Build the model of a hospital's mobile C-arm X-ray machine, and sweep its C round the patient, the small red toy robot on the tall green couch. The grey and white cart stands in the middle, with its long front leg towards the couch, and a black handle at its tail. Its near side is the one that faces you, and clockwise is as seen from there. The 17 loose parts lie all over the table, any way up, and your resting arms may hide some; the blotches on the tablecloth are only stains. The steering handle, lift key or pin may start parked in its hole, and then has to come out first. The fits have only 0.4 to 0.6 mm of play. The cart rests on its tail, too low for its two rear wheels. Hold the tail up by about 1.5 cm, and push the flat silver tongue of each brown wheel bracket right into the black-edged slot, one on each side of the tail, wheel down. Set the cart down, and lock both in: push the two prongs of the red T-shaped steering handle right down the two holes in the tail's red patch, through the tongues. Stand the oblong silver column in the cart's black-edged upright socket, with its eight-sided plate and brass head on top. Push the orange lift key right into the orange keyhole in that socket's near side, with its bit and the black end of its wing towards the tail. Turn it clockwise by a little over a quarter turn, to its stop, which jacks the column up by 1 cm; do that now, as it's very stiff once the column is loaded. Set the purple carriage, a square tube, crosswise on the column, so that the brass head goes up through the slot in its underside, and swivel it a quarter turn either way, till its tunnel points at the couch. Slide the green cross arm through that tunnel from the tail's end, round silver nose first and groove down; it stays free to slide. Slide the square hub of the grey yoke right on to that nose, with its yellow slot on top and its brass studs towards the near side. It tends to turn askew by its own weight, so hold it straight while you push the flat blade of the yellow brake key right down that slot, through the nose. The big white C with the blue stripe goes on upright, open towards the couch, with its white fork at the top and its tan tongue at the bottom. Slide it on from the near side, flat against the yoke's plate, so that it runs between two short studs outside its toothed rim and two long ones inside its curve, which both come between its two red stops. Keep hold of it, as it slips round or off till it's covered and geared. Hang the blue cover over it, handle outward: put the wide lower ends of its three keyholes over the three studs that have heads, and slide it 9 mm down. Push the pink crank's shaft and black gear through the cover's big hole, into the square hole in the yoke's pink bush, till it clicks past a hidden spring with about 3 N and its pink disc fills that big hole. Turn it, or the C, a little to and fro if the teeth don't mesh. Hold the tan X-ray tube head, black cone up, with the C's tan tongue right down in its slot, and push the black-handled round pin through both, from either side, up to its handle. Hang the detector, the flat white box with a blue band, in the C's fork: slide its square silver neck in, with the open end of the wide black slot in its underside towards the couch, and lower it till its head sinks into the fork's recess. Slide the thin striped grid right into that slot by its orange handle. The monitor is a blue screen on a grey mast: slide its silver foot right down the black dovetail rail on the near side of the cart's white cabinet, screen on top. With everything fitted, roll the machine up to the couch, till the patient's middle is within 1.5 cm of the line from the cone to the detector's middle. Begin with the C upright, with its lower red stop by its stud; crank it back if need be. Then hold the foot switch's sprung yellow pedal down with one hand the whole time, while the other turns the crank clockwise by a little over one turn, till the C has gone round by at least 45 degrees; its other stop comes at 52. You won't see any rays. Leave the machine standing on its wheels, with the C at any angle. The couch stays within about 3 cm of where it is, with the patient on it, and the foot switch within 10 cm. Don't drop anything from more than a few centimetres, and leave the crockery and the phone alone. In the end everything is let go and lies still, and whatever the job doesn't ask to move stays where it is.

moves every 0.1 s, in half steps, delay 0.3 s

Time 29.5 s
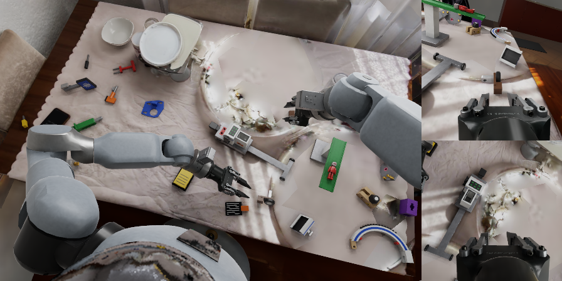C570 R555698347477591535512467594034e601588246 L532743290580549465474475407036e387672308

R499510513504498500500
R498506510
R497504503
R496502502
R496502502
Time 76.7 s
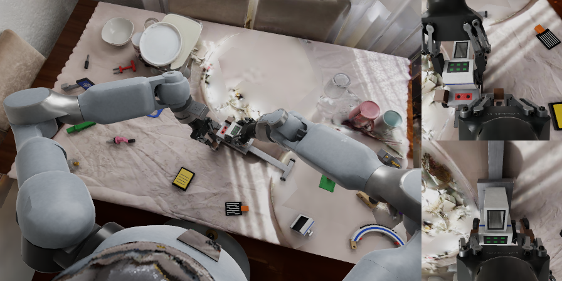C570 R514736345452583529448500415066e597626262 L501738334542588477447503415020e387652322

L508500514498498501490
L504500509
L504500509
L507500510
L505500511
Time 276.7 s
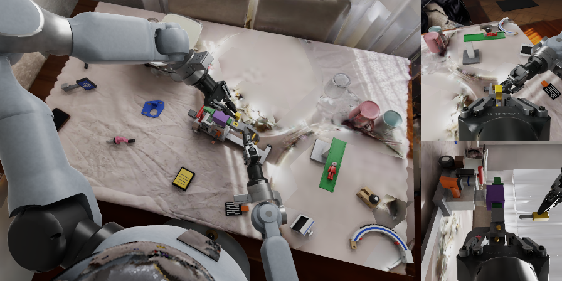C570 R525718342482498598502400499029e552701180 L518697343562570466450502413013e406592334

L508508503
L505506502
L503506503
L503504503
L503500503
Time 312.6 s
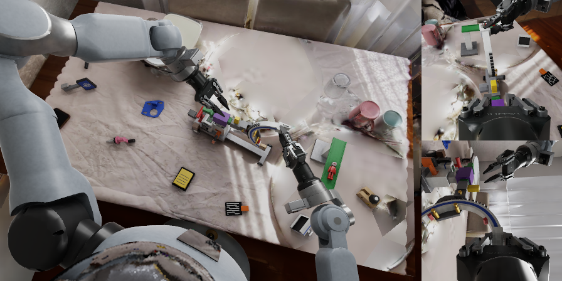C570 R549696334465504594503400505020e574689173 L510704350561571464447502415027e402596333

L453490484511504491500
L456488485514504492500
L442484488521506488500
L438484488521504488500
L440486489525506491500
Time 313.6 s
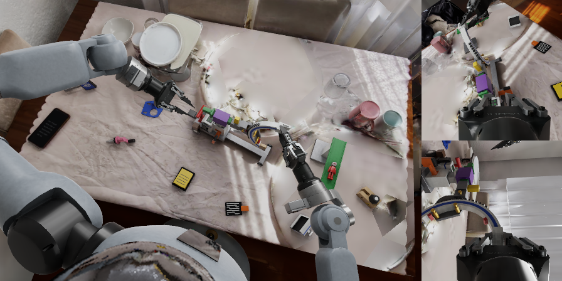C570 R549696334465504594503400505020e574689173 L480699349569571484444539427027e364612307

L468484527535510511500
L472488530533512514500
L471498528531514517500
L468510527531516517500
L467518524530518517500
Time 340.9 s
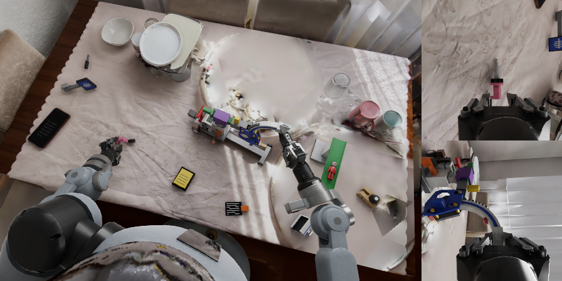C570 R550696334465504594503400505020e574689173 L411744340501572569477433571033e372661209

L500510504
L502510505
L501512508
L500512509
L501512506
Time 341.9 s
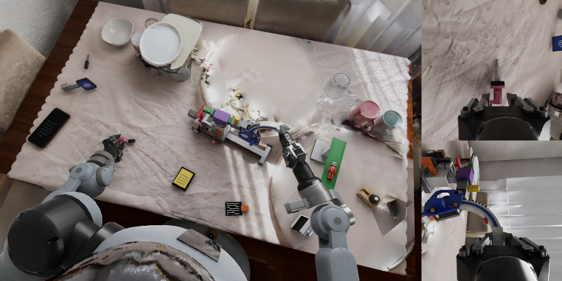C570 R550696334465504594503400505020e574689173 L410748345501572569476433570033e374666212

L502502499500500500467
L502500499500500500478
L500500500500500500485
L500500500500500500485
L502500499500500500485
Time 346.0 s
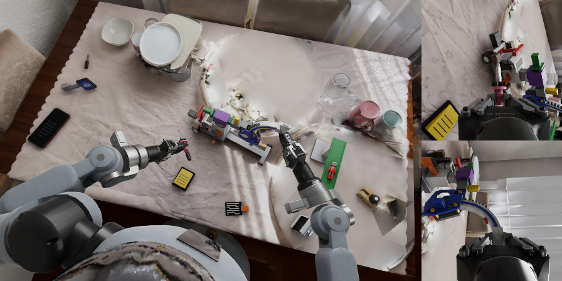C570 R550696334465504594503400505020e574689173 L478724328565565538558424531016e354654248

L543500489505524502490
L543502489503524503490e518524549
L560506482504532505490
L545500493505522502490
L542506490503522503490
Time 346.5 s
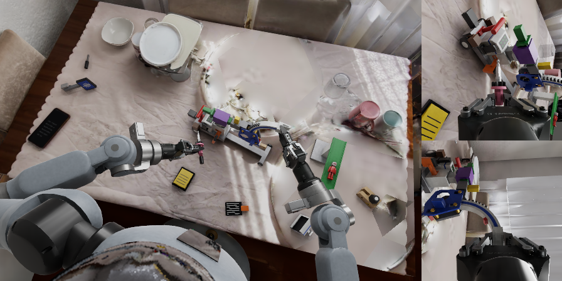C570 R550696334465504594503400505020e574689173 L492724323571566523565425512016e357659267

L558512483504532505490
L545506493503524503490
L541512495503522503490
L547516488503524503490
L546514490503522503490e538516555
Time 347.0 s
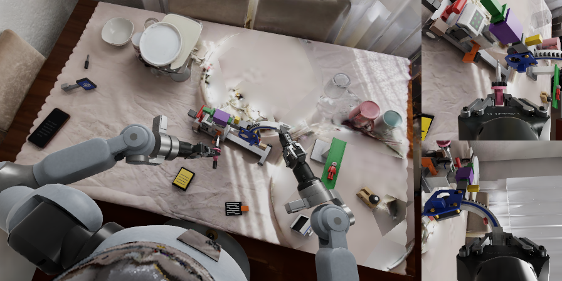C570 R550696334465504594503400505020e574689173 L505724320573567508568427492016e365668280

L536514497503518503490e530500557
L527512501503514501490
L524512500501512502490
L520510500501510502490e519494538
L512506503e506478539
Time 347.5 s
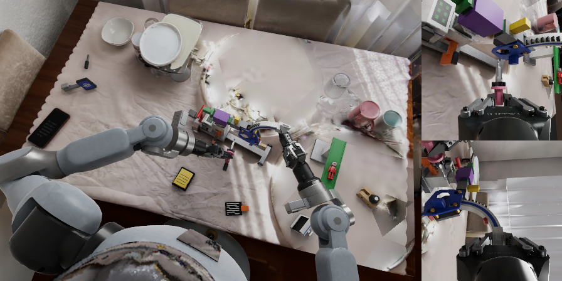C570 R550696334465504594503400505020e574689173 L515727318573569497567429478016e374672291

L505506506
L508504508500502500490
L510502509500504500490e510488526
L508504508e506480532
L504504509
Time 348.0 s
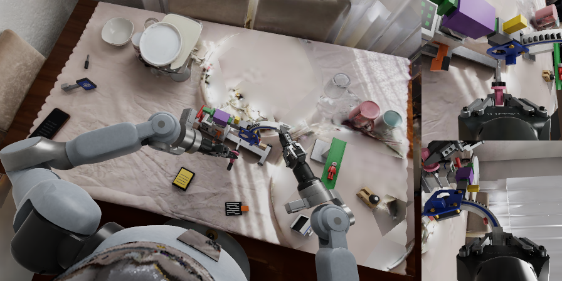C570 R550696334465504594503400505020e574689173 L519729319572569494566429474016e377671298

L503504507
L502500505
Le499488512
Le498488510
hold
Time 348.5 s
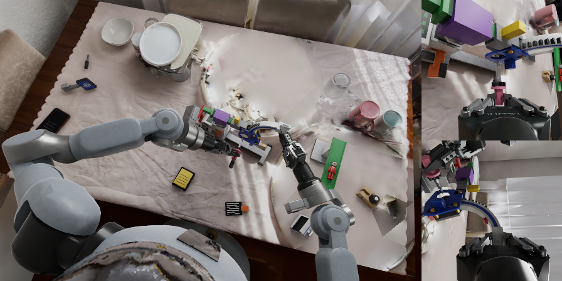C570 R550696334465504594503400505020e574689173 L521729321572569494566430473016e379669301

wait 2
L501502502
L502502504
L503502507
L506502508e505486522
L507502510e505480526
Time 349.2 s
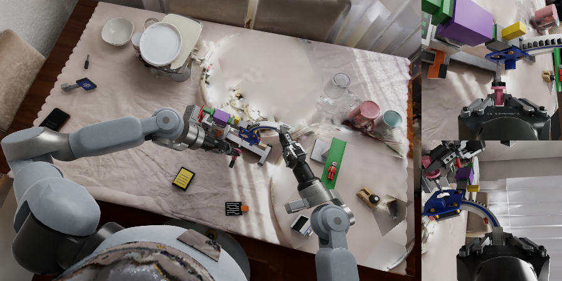C570 R550696334465504594503400505020e574689173 L521729321572569494566430473016e379668303

L504502514
L504502514
L506502513
L504502509
L504500509e506484519
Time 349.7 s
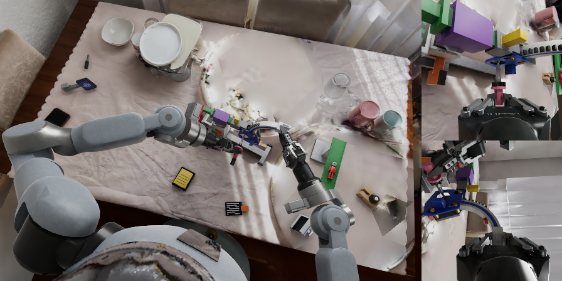C570 R550696334465504594503400505020e574689173 L522729324572569493566430473016e380666306

L505500511e506482524
L503502512
L505504511
L507502510
L504500509e505488515
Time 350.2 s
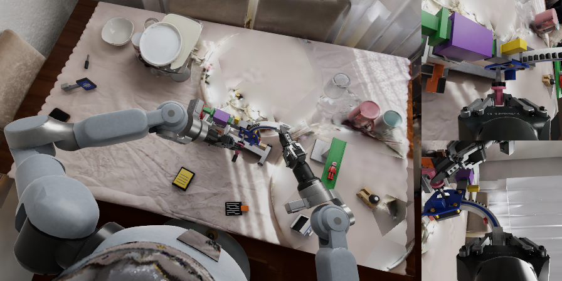C570 R550696334465504594503400505020e574689173 L523729326572569493566430473016e381664309

L502500505e503484516
L501502508
L503502507
L502502505
L502502505
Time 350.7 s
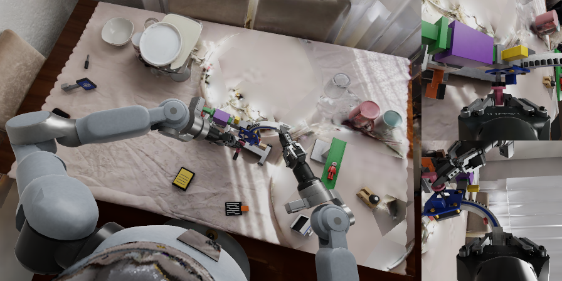C570 R550696334465504594503400505020e574689173 L524730328572569493566430473016e383663312

L504500505e505486515
L505500506498502501490e506482519
L502500510
L503500512
L504500509497500499490
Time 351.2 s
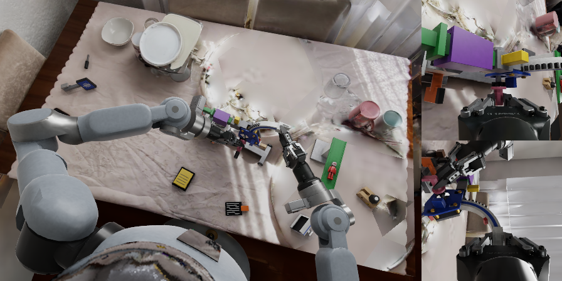C570 R550696334465504594503400505020e574689173 L525730330572569493566430473016e384662313

L504500509
L503500507e507486515
L502500504e504486514
hold
hold
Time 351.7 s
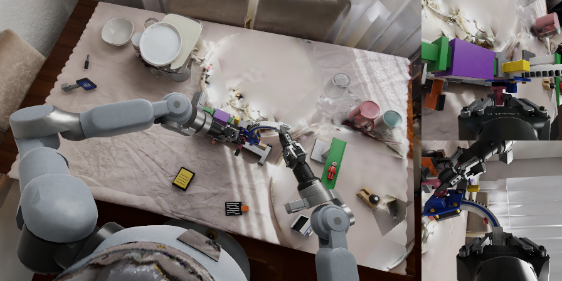C570 R550696334465504594503400505020e574689173 L526730332572569492565429474016e385661315

hold
L498500501503500507505
L498502501507500516500
L501500502506502513500
L502500504502502505500
L502500505498500496500
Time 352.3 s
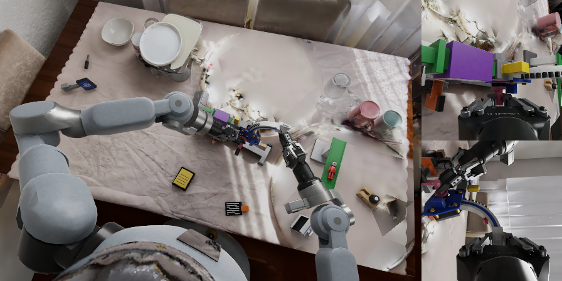C570 R549696334465504594503400505020e574689173 L526730333568573493569433472016e386659317

L506500508498498490500e493486503
L501502506503500501500e504484514
L498502505507502516500
L500502504510502522500
L500502504512500521500
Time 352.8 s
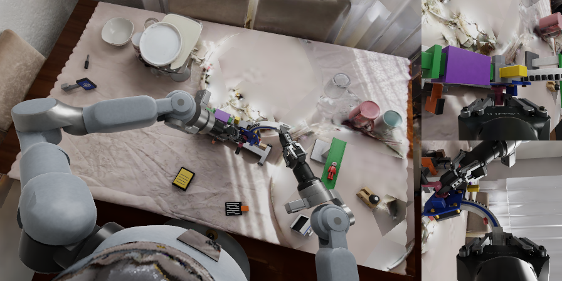C570 R550696334465504594503400505020e574689173 L527730334568573493569433472016e389658319

L500502504512500521500
L500500504511500519500
L501500506503500503500
L502498505496500486500
L502500505491498480500
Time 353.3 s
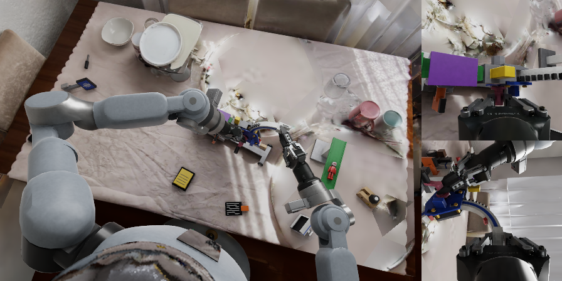C570 R550696334466505594503400506020e574689173 L526730334552585499580451466016e394658323

L502500505490498478500e468486488
L502500510496498486500e483486497
L500502511
L503502512504500505500
L502502514506500508500
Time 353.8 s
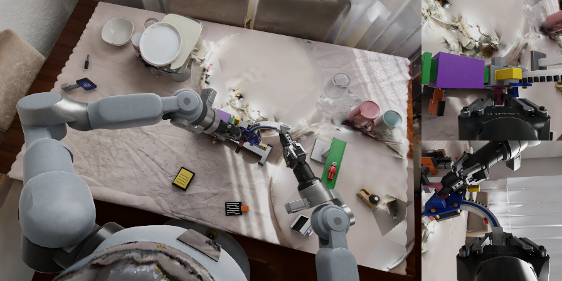C570 R550696334466504594503400505020e574689173 L527730334564577495572438469016e391656322

L501502508504500505500
L501500506
L501500506
L501502506
L500502504
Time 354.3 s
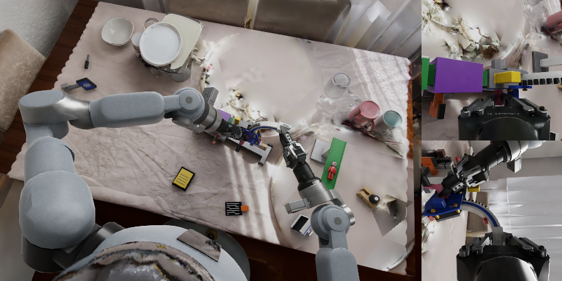C570 R550696334466504594503400506020e574689173 L527730335562579496574441468016e392656323

L501500506
L501500506
L500502504
R500500500500500500516 L500502504503498501514
R500500500500500500516 L501500506503498501511
R502504499499500498512 L500500500500500500508
R504508500
R504508500
R504508500
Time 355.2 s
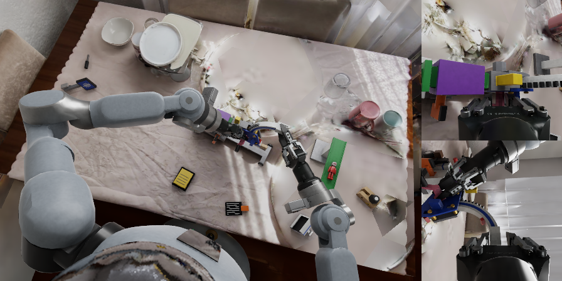C570 R549694334465503594503400504033e574689172 L527731337561579498574441468026e392656323

R504508498
R505508496 L498496501
R505506491 L496492500
R509504476 L485482500
R515504465 L478472501
R527504453496502502500 L478462495501500497500
R536504444492504506500 L477456484499498494500
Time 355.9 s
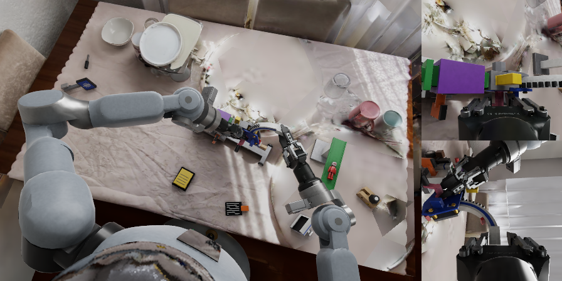C570 R550695332465504594503400505034e575687170 L526729336562579497574441468026e390655322

R551504447484506509500 L491462465495496485500
R560506453479506512500 L503474448493494479500
R545504469485504505500 L502490455493496485500
R548510474484506507500 L510496449494496483500
R558514472476508515500 L520502443493492475500
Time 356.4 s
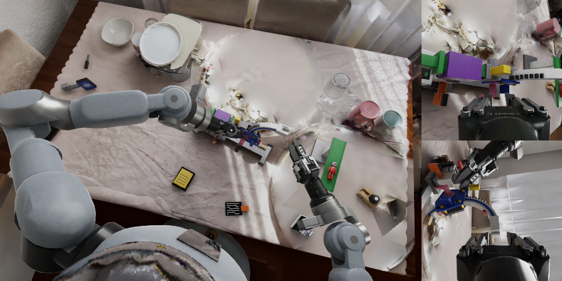C570 R560695320468510594511402514034e579678160 L523720331569572498569433473026e382650319

R557514477478508510500 L514510437491496480500
R555516476480508509510 L513516440491496480500
R559524471475508513510 L520514441491492475500
R558524474478508510507 L514522439489494481500
R561524475478508510500 L514520448492496482500
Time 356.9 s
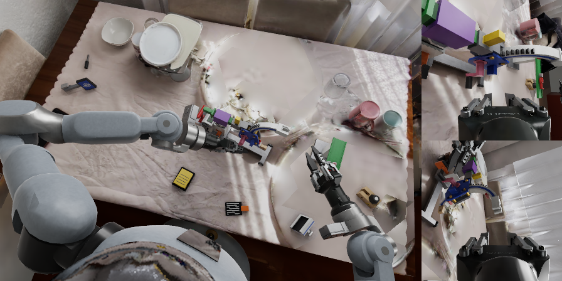C570 R572697314471522593523407529037e585668155 L527719320582557498555419480026e377653313

R564532471475508513500 L515520454494494481500
R562528477478508510500e514478498 L508528459494494487500
R561530475479508512500e513482499 L505520472496496491500
R564530471476510515500 L504514485497498493500
R563528474478510510500 L503514488
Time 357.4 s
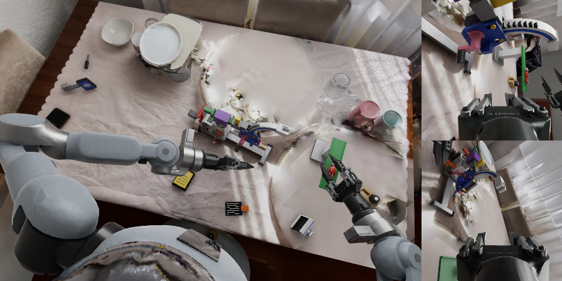C570 R586702308473537589535418545044e590659154 L531724306591542499541410488026e377658309

R562528477478508510500 L499510494
R563532474475508513500 L499504498
R564530476479508512500
R561532475479508512509
R565536473475510513509
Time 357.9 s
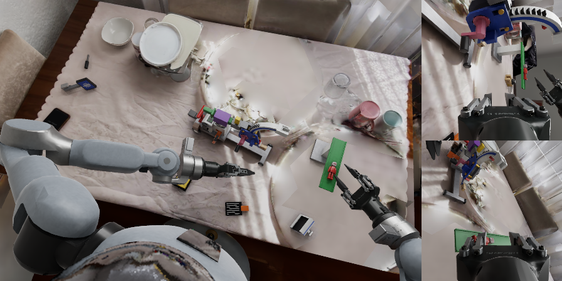C570 R600709301473551582549434557044e595654155 L532726304592538500538408490026e377661307

R564532476479508512507
R562532477479508512500
R563538474477510512500
R562534477479510512500
R559536476480508513500
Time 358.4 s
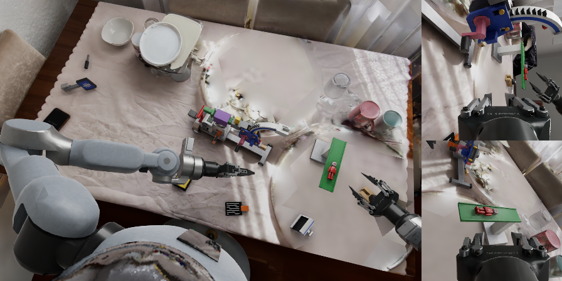C570 R612716296471561574558450564052e599652160 L532726304592539500538408490026e377661307

R561538475478508514500
R562538477478510514500
R558540478480510513500
R558546478480510513500
R556546477480510513500
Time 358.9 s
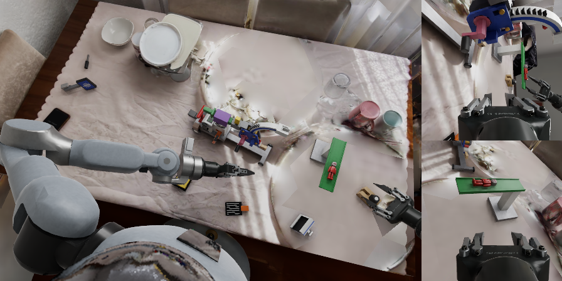C570 R627726289467572562568473568053e602657170 L532726304592539500538408490026e377661307

R538528487488508508500
R532524488490506507500
R527528486488504508500
R527528488490504507500e515492533
R522522490493504503500e515486524
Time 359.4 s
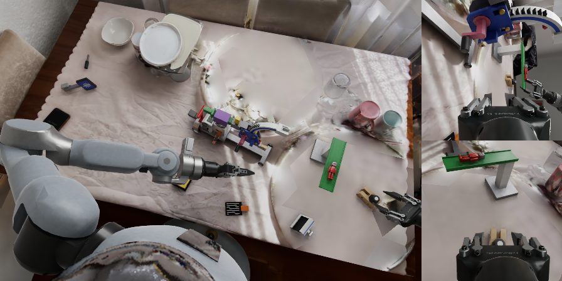C570 R637734284464576553574489567053e604661181 L532726304592539500538408490026e377661307

R523518488492504501500
R517514490493502503500
R508508494
R506510495e508486508
R509512491496502502500e510484509
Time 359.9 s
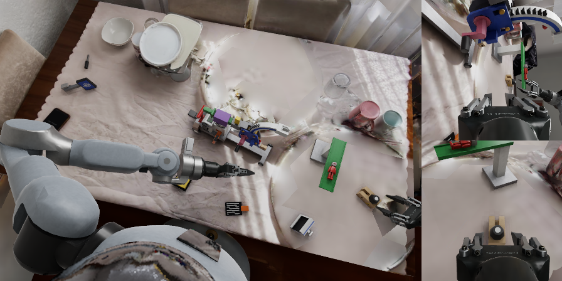C570 R642739283462578550576495565053e606660187 L532726304592539500538408490026e377661307

R514514487493502503500
R514510492495502502500
R507508497
R502506495
R500504496e504490500
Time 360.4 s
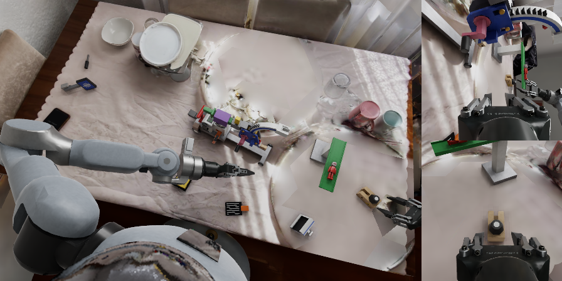C570 R644741282461579548576499565053e608659190 L532726304592539500538408490026e377661307

R500502496e504490500
R504500494
R503500497
R502500499
hold
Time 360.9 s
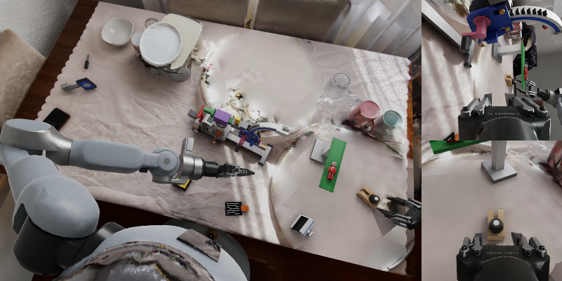C570 R644742281460579547576500565053e608658191 L532726304592539500538408490026e377661307

R500504500
R496510502
R496510502
R495512502
R494516501
R492518501e504490505
R494518501496502502500e506488504
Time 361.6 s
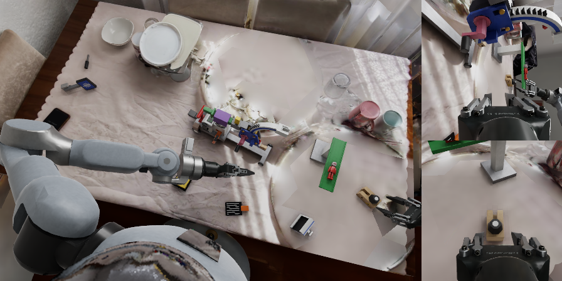C570 R644743282461579548576499565053e608658192 L532726304592539500538408490026e377661307

R497514499
R499510503
R495512504
R495514504
R495516502
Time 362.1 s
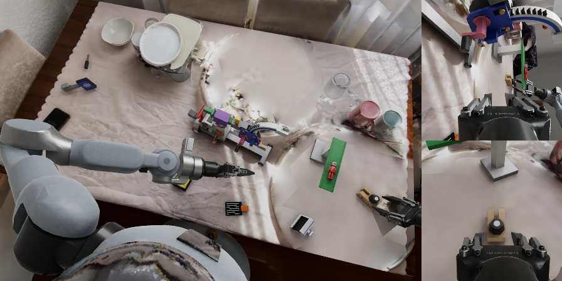C570 R643746283461579547577500564053e609658193 L532726304592539500538408490026e377661307

R495514502
R495512502e504494505
R495516502e505492506
R496514502
R499510503
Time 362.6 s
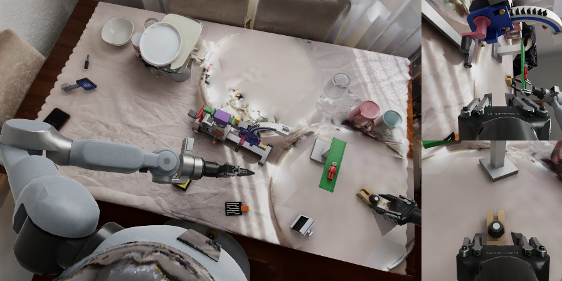C570 R641749285460579547577500564053e608659194 L532726304592539500538408490026e377661307

R495510504
R495510504
R497510503
R498508501
R499504498
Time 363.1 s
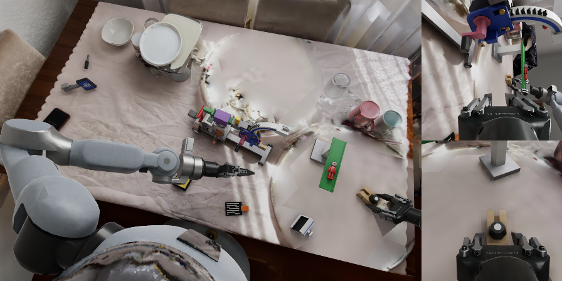C570 R640751286461579547577500564053e609659195 L532726304592539500538408490026e377661307

R501502497500500500460
R501502497500500500460
R503502497498500501460
R501502497498500501464
R501502497499500498463
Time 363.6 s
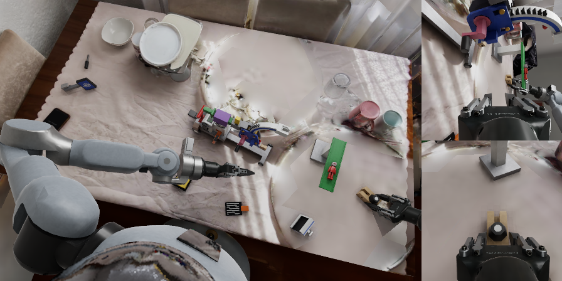C570 R639752287460579547577500564040e609659196 L532726304592539500538408490026e377661307

R501502497499500498463
R500502496
R502504495
R502504495
R500502496
